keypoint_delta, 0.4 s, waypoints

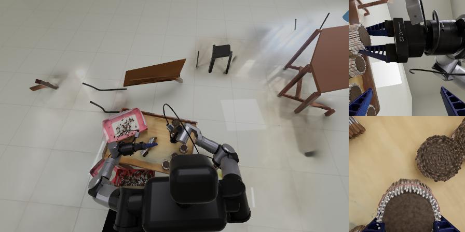R 13 1140 390, -27 93 26, 70 1 71, 49. L -120 1037 307, 97 0 23, 6 -97 -22, 87. Camera 1240, 1 89 45, 100 -1 0

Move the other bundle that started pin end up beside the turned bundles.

R474535457508499509493499494 L497508502490478505506488503
